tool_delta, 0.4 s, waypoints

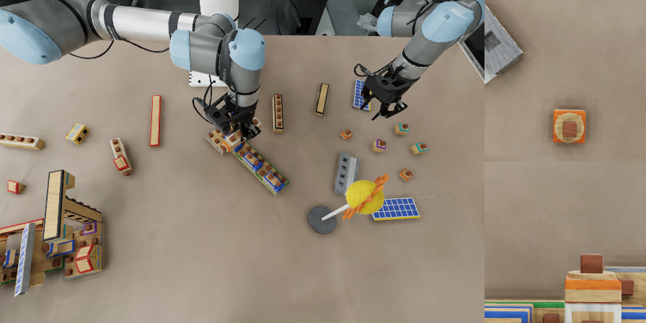R 23 601 383, -1 100 0, -68 0 73, 32. L 454 576 472, 0 100 0, -54 0 84, 50. Camera 697, 5 90 43, 100 -5 0

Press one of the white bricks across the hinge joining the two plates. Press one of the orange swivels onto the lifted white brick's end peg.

R512502507500500500468 L500500500500500500499
